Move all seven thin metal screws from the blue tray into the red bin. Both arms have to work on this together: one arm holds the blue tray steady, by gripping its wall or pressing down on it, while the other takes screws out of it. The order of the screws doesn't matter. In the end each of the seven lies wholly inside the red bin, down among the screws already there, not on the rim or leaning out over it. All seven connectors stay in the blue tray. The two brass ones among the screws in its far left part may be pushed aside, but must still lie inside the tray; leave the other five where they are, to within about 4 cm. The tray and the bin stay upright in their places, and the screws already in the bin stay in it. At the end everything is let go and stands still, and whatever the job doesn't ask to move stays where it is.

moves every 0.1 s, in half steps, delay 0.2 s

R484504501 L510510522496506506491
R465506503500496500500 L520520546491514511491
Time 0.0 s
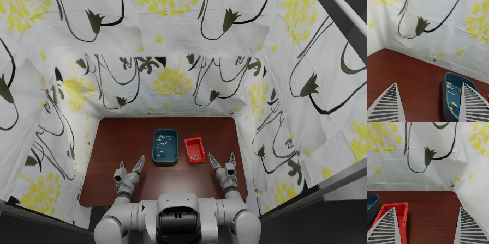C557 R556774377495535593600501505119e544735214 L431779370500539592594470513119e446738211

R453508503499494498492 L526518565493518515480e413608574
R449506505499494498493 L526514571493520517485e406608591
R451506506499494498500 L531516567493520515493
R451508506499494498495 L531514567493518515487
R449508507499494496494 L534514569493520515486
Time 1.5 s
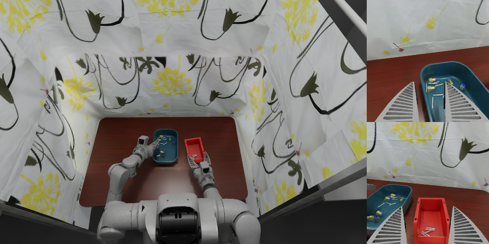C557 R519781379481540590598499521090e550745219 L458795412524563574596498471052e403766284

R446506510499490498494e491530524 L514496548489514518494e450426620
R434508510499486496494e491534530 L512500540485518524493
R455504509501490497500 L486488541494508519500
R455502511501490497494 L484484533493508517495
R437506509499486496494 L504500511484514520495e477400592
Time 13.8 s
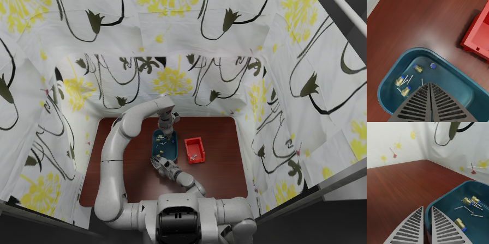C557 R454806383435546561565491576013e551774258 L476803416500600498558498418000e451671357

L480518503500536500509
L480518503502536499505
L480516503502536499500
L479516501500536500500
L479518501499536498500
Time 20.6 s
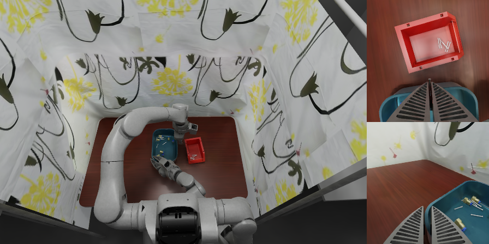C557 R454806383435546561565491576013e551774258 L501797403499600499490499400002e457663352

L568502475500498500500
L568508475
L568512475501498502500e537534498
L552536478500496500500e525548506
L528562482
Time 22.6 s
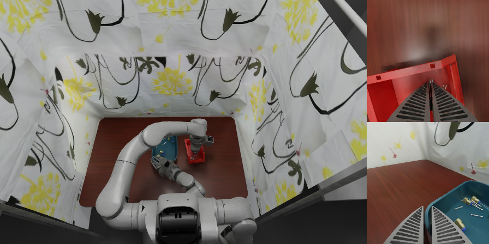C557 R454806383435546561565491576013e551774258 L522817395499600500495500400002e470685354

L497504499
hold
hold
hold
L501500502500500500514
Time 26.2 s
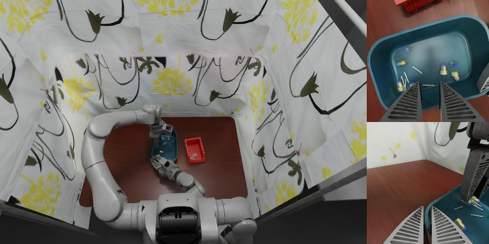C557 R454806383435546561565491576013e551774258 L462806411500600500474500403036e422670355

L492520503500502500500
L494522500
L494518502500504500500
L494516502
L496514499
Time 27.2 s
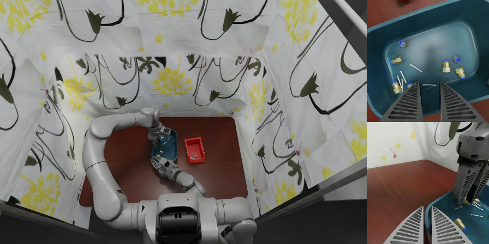C557 R454806383435546561565491576013e551774258 L460813411500600500472500404036e421674357

L497502499
L497502499
L497502499
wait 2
L498520501
L496538501500502500500
L497534499
L501520497
L502510499
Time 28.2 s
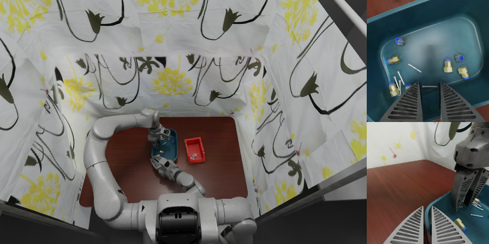C557 R454806383435546561565491576013e551774258 L459818411499600499471499404036e422677358

L501506502
L501504502
L501504502
L500504500502500499495
L501502502503500501495
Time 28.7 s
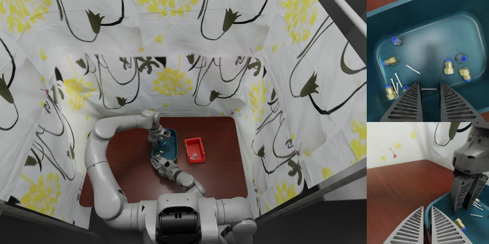C557 R454806383435546561565491576013e551774258 L459820411499600499470499404036e423679358

L501502502501500502495
L499500503500500500495
L498500501500498500495
L498500501500498500495
L500500500500500500495
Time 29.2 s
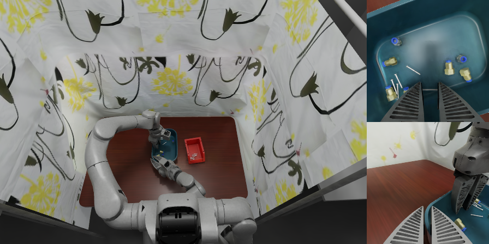C557 R454806383435546561565491576013e551774258 L459820411499600500470499405029e423679358

L500500500500500500495
L500500500500500500495
L500492500500500500509
L500486500
L500464500
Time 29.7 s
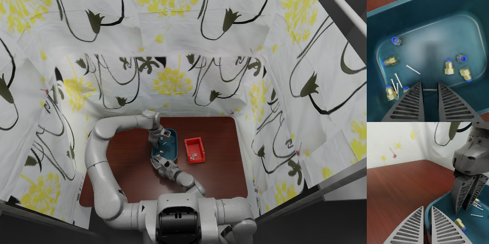C557 R454806383435546561565491576013e551774258 L459819411499600500470499405028e423677358

L500448500
L520422497
L542402494
L532434500e496470489
L511474502e492494494
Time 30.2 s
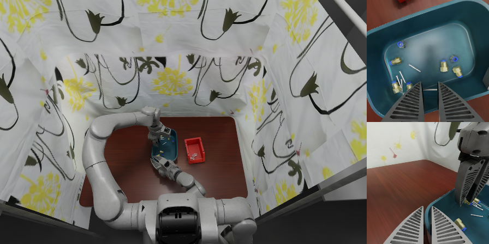C557 R454806383435546561565491576013e551774258 L462805410499600499470499404029e422672356

hold
hold
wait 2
L514488497502488499500
L528476495502478499500
L549478490501476497500
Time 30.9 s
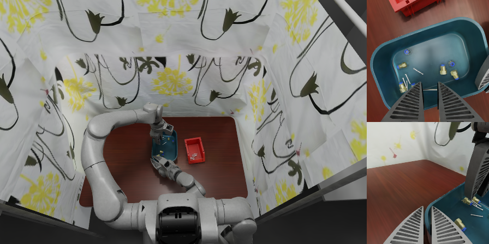C557 R454806383435546561565491576013e551774258 L465801410499600500473500404029e423669355

L564484491502478499500
L569494485500482500500
L569496485500486500500
L569498485500488500500
L571500484500488500500e542522511
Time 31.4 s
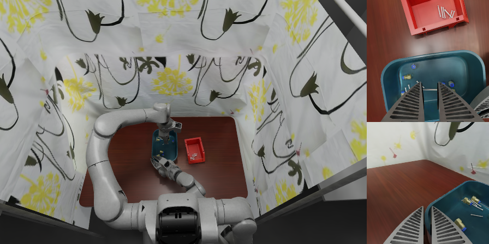C557 R454806383435546561565491576013e551774258 L480797408500600501491501400029e430669357

L571504484500488500500e544524510
L568508481498488501500
L572506482497490499500
L573506484499490498500
L572510482500490500500
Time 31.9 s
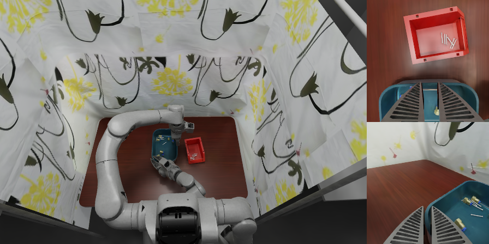C557 R454806383435546561565491576013e551774258 L497797405501600502501502400029e441673359

L571514480500490500500
L572520482500490500500
L569526481498490501500e580516486
L567534479497492499500e580516481
L567534492501494497500
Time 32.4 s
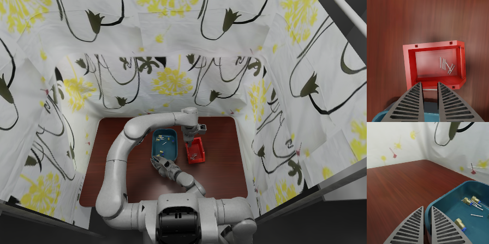C557 R454806383435546561565491576013e551774258 L514801401501600502511502401029e455679358

L542524494
L528532488498498501500
L523536492500496500500
L525538494
L517526494e528510488
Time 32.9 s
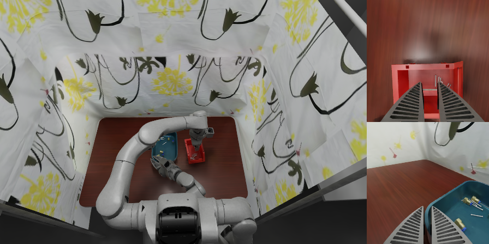C557 R454806383435546561565491576013e551774258 L524808401501600503515503401029e468684355

L509522497e524506490
L510516503
L507518502
L506518498
L506514498
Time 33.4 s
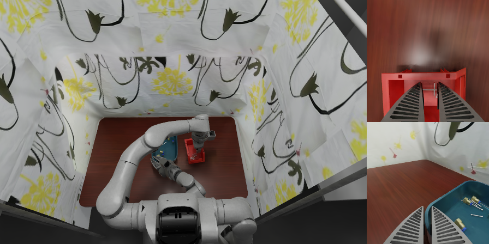C557 R454806383435546561565491576013e551774258 L526814400501600503515503401029e472687353

L503514501
L503514503
L503512501
L503510501
L503506501
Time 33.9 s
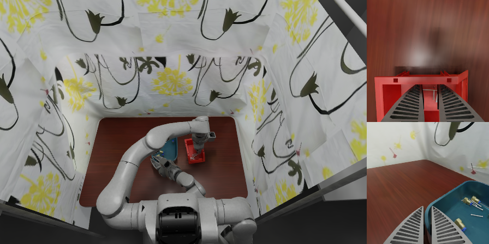C557 R454806383435546561565491576013e551774258 L527817399502600502515502401029e473689353

L503504501
hold
hold
L501500504
L501500504
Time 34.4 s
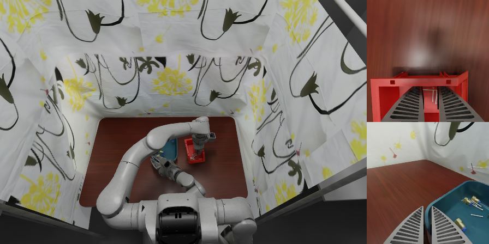C557 R454806383435546561565491576013e551774258 L527818399502600502515502401029e474690353

hold
hold
hold
L501500502500498500514
L500500500500498500510
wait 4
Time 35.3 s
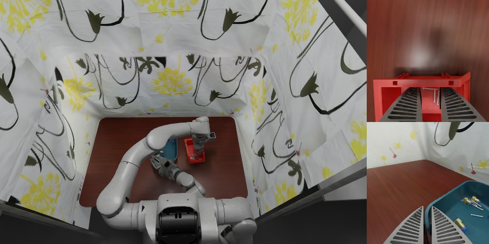C557 R454806383435546561565491576013e551774258 L527818400501600503516503401038e473688353

L496464499
L489430504501502502500
L467416522
L453420529504502501500
L439440533504500501495
L438456534505500502495
L437472532504500501495
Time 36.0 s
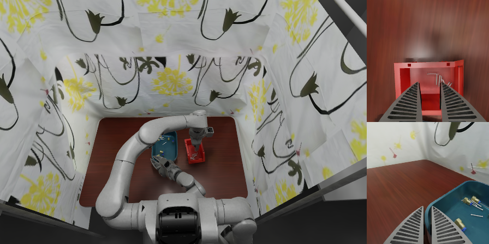C557 R454806383435546561565491576013e551774258 L519802403501600504514504401036e465679355

L435480533503502501495
L431486534503502501495e466464499
L436486536e467464496
L441484539504502501495
L436492536504502501495
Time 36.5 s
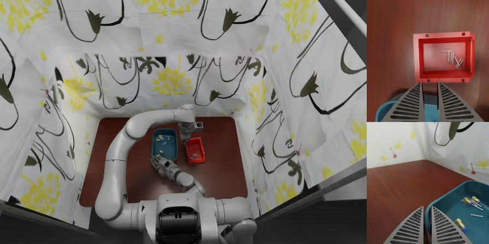C557 R454806383435546561565491576013e551774258 L503798409499600505513505401027e454672357

L436498535504502501495
L433500533
L435506533502500499495
L436508535502500499495
L439516531503502501495
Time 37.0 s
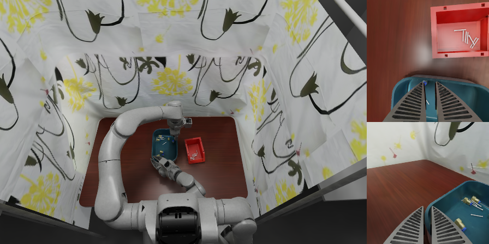C557 R454806383435546561565491576013e551774258 L487798417499600507512507401018e445669357

L441522531503502501495
L466514518
L475522513
L474528515
L471532514
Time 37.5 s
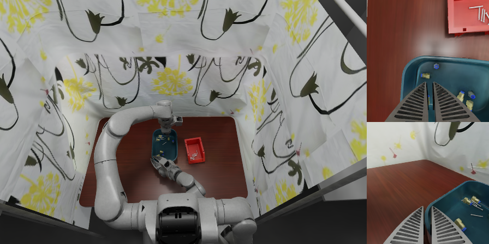C557 R454806383435546561565491576013e551774258 L476803422499600508512508401010e439671358

L482520510
L489520506
L493520504e489518506
L493520504e491518505
L492518503
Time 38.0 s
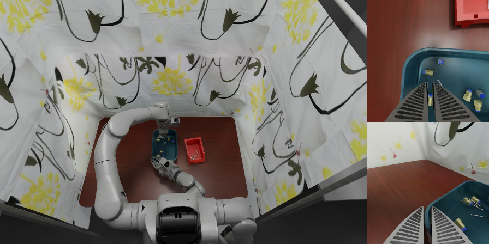C557 R454806383435546561565491576013e551774258 L472808424499600508511509401010e438674359

L493514504
L496514506
L496514506
L496512506
L495510504
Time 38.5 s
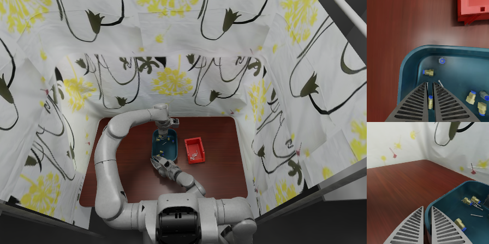C557 R454806383435546561565491576013e551774258 L471812424499600508512508401010e437677360

L498506505
L498502505
L498500505
L497500503
L497500503
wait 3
L501504504496502501500
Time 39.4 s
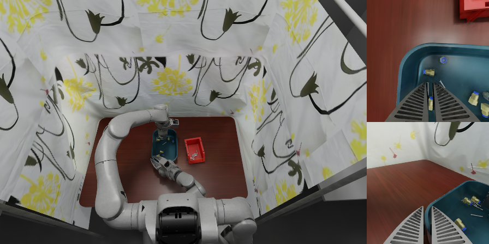C557 R454806383435546561565491576013e551774258 L471813424498600508512508401010e438679360

L501506504491502499500
L504508505489500498500
L502510506487500498500
L503520503493500498500
L504530501
L503528497
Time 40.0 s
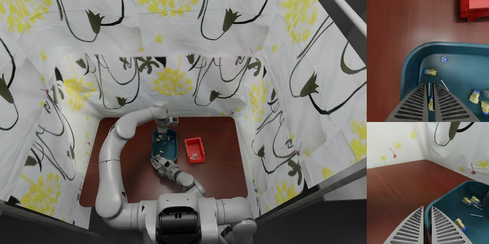C557 R454806383435546561565491576013e551774258 L471815426499600500511500401010e443683361

L501518497
L502510499
L500506500
L500506500
L500504500
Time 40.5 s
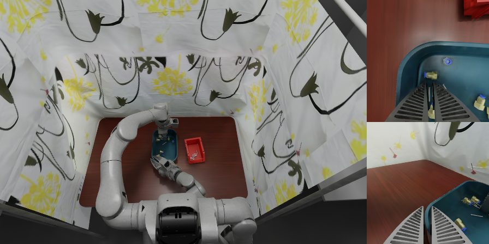C557 R454806383435546561565491576013e551774258 L471819425500600500511500401010e444686361

L500504500
L500504500
L500504500501500502495
L500504500501500502495
L498502501500500500495
hold
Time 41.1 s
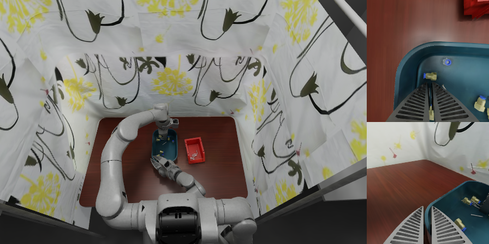C557 R454806383435546561565491576013e551774258 L471820425499600500511500401002e444687361

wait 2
L498496501500500500509
L498488501
L498466501
L500446500
L518420492
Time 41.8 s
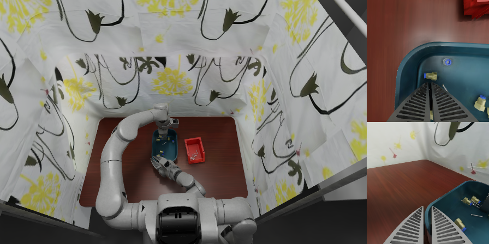C557 R454806383435546561565491576013e551774258 L471818425499600500510500401002e444684361

L538402481
L530432488
L511472496e493490498
L504496494e492504503
L500502494
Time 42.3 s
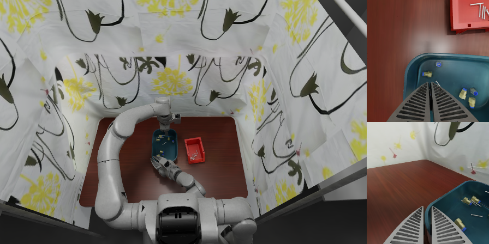C557 R454806383435546561565491576013e551774258 L475803424499600501510501401002e443675359

L501500496
L501498496
L501498497
hold
hold
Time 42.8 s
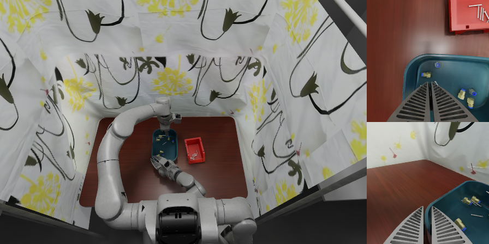C557 R454806383435546561565491576013e551774258 L475803423499600500510500401002e442675359

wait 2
L518484492
L535470484
L552472474
L560482471
L563490468500500500500
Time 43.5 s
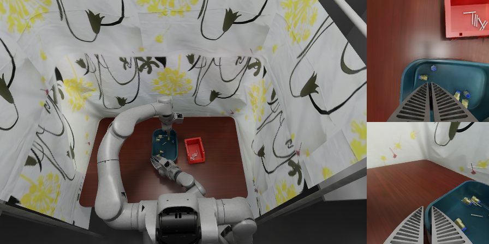C557 R454806383435546561565491576013e551774258 L481799420500600500511500401002e444673358

L563494468501498502500
L562500466
L564502464
L564504464
L564504465498498501500
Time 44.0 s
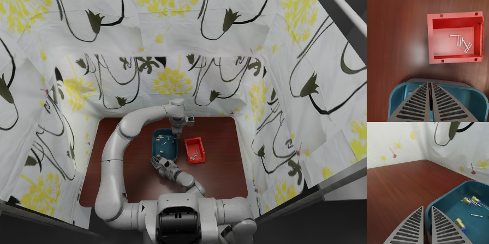C557 R454806383435546561565491576013e551774258 L497797412499600501512501401002e452672357

L564504465
L564504465
L564504464
L564506464
L564510465500498500500
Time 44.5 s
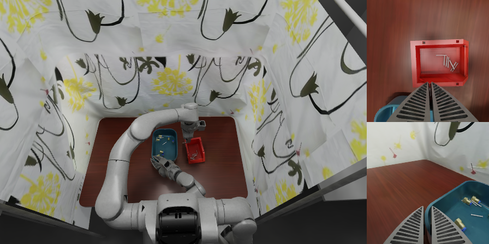C557 R454806383435546561565491576013e551774258 L512797405499600500513500401002e462675355

L562516466
L545540472
L531558479
L514542487
L506540494498500501500
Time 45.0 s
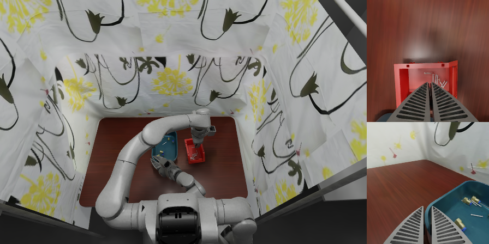C557 R454806383435546561565491576013e551774258 L524803398499600500515500401002e472680352

L501544502e515522495
L502544499
L506528498
L503524497499500498500
L502524499
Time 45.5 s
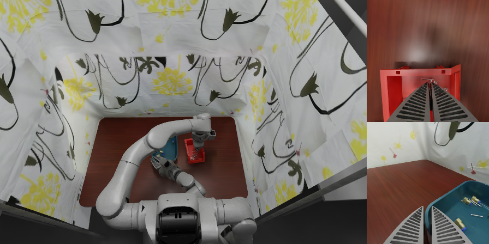C557 R454806383435546561565491576013e551774258 L525811398499600499515499401002e475686351

L502524499
L502520499
L502516499
L501514502
L499514504
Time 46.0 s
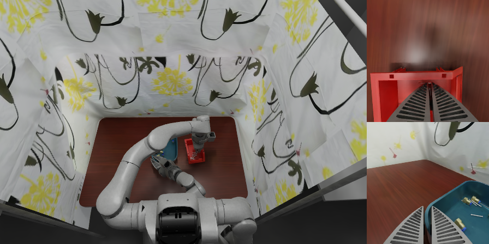C557 R454806383435546561565491576013e551774258 L525816397499600498516499401002e476689352

L499516504
L499512504
L501506502
L501504504
L501504502
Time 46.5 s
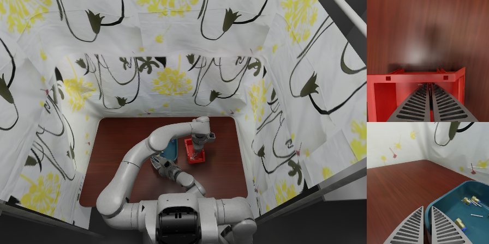C557 R454806383435546561565491576013e551774258 L525818397499600499516499401002e476690351

hold
hold
hold
hold
hold
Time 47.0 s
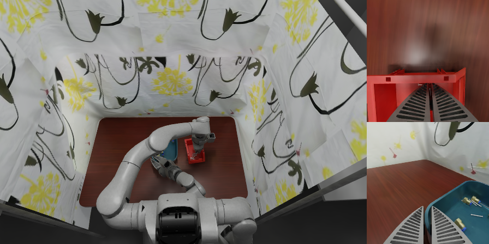C557 R454806383435546561565491576013e551774258 L525818397499600499515499401002e476690351

hold
L500500500500498500514
L500500500500498500510
L499500498500498500506
L501500496
L501500496
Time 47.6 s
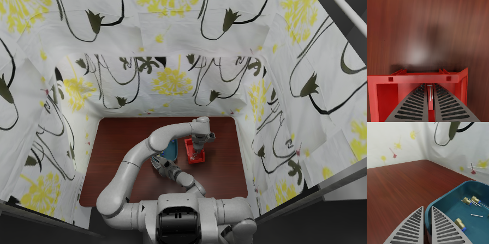C557 R454806383435546561565491576013e551774258 L525818398499600500516500401010e476690351

L501500496
L497466497
L491434499
L469414515502494499500
L449412524502490499500
